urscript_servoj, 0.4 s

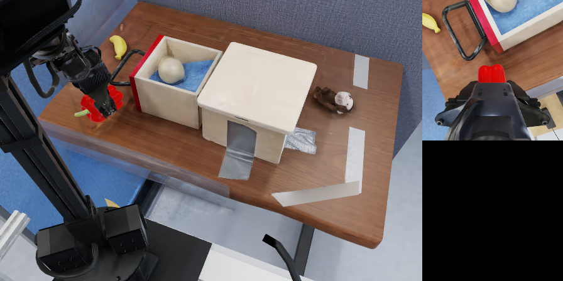R joints 43 -4 46 -19 32 82, 208 160 69, 28 6 -96, -38 -91 -17, 42. Camera -81 -176 520, 53 25 -81, 43 -90 0
servoj([0.7475, -0.0626, 0.8025, -0.3231, 0.5590, 1.4247])
rq_move(65)

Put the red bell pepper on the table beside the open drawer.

servoj([0.7457, 0.0132, 0.8327, -0.3629, 0.4637, 1.4557])
rq_move(255)
